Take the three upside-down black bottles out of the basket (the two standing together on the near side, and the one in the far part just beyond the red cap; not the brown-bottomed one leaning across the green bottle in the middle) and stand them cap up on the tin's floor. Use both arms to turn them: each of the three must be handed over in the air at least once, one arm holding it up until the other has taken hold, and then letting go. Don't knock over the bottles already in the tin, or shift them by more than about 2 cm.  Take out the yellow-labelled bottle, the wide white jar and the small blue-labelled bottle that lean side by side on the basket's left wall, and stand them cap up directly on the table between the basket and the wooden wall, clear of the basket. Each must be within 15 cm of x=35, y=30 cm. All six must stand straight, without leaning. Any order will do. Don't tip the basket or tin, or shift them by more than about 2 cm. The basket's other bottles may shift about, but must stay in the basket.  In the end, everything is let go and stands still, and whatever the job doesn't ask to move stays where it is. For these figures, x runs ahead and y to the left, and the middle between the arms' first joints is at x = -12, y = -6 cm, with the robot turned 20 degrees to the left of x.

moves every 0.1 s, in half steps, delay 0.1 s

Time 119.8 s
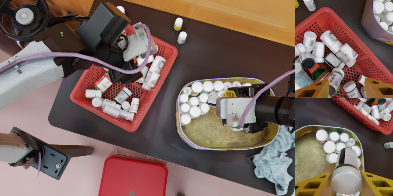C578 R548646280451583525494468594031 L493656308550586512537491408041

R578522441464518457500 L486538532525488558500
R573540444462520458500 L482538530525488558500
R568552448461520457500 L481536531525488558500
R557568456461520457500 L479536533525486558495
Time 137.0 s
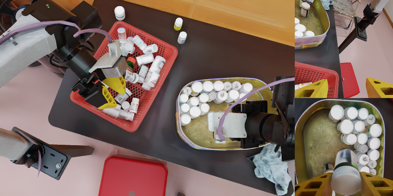C578 R551654272477595523497476597029 L483641281566545440465448422044

R523574481457520465500
R520582480462518468500
R517570480471516477500
R513566481477510485500
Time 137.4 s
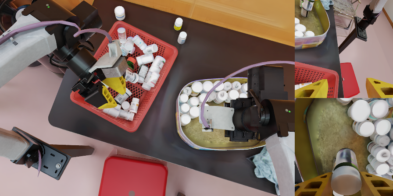C578 R553664271495600508502492600029 L483641281566545440465448422044

R511562485484506492500
R506558488489504495500
R503556490490502497500
R501544494492500499500
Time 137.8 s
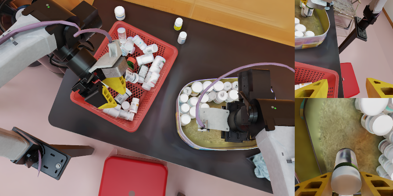C578 R555671270500600504506496600029 L483641281566545440465448422044

R499538496493500500500
R500536493490500500500
R499538488488500501500
R499540488488500501500
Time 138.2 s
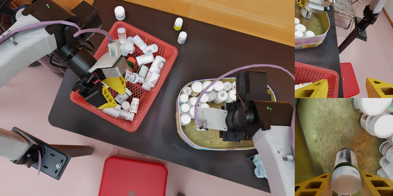C578 R555674271500600505506495600029 L483641281566545440465448422044

R499542486488500501500
R499538486488500501500
R498530487488500501500
R499524488488500501500
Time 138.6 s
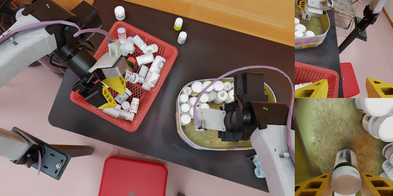C578 R555677271500600505506495600029 L483641281566545440465448422044

R498522487488500501500
R499522486488500501500
R498520484488498501500
R499518486488498501500
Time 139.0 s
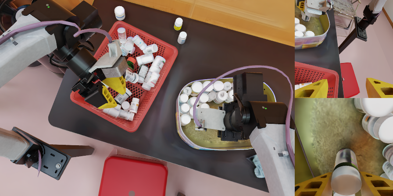C578 R555678271500600504506496600029 L483641281566545440465448422044

R498510487491500501500
R499504488493500500500
R499500491
R498498494
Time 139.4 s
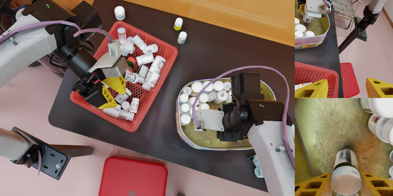C578 R555680270500600501506499600029 L483641281566545440465448422044

hold
hold
hold
hold
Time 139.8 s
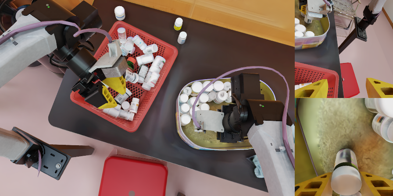C578 R555680269500600499506501600029 L483641281566545440465448422044

hold
hold
hold
R501498504
R501498504
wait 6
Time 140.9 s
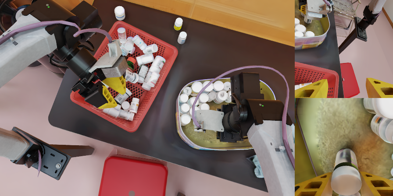C578 R555680269500600499506501600029 L483641281567545440465448422044

R500506500
R500510500
R502514499
R502518499
R500520500
R500524497497500500500
R502522496
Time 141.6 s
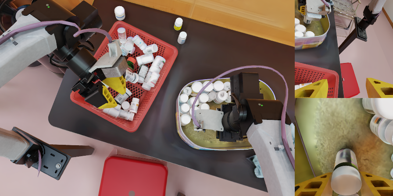C578 R555681269500600500506500600029 L483641281567545440465448422044

R501520494
R500514497
R500512497
R501512494500500500519
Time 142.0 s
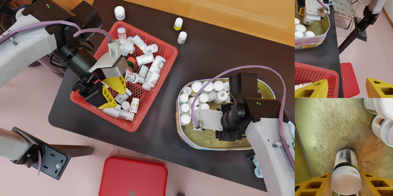C578 R555682269500600498506502600029 L483641281567545440465448422044

R501512494500500500519
R501512494500500500512
R501512494
R500508497
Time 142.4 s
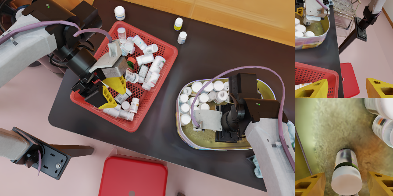C578 R555683269500600498506502600047 L483641281567545440465448422044

hold
R501484502
R500470500
R502442499
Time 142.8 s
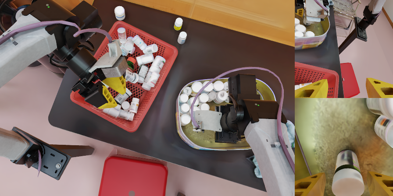C578 R555684269500600498506502600047 L483641281567545440465448422044

R500416500504500499500
R501404502520500500500
R500402497533500498500
R501404494543500498500
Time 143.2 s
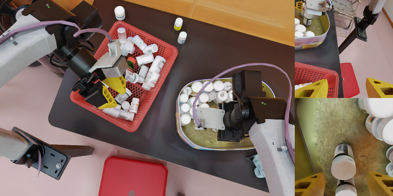C578 R555676270500600502506498600047 L483641281567545440465448422044

R502412499548500497500
R501424509545500497500
R501430514540500498500
R500450517529500499500
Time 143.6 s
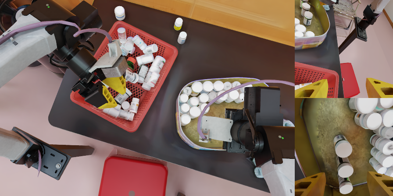C578 R554664267501598522506478597047 L483641281567545440465448422044

R501466514519500499500
R501480512512500499500
R501484509509500499500
R502484506509500499500
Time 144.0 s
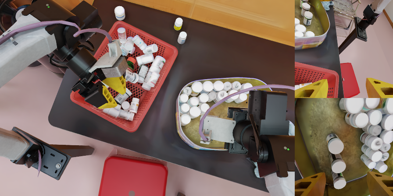C578 R555661268501596528506472596047 L483641281567545440465448422044

R502484506509500499500
R501484504507500500500
R501486504506500498500
R501490502
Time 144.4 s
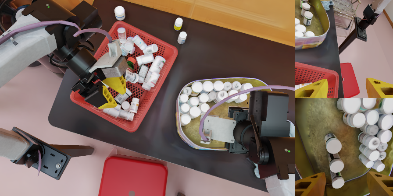C578 R555660269501595530506470595047 L483641281567545440465448422044

R501494502
hold
hold
hold
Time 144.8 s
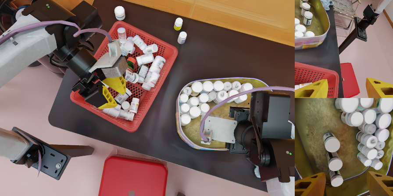C578 R555659269502595531506469595047 L483641281567545440465448422044

hold
hold
hold
hold
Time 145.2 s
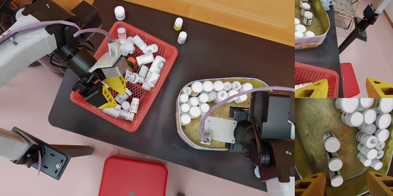C578 R555659269502595531506469595047 L483641281567545440465448422044

hold
hold
hold
hold
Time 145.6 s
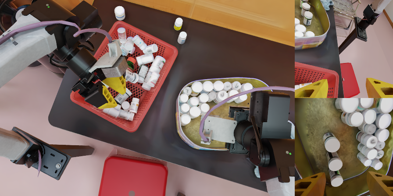C578 R555659269502595531506469595047 L483641281567545440465448422044

hold
hold
hold
hold
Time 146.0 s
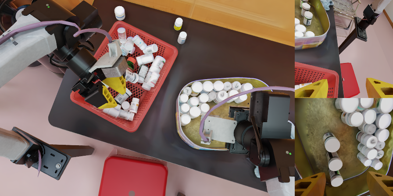C578 R555659269502595531506469595047 L483641281567545440465448422044

done
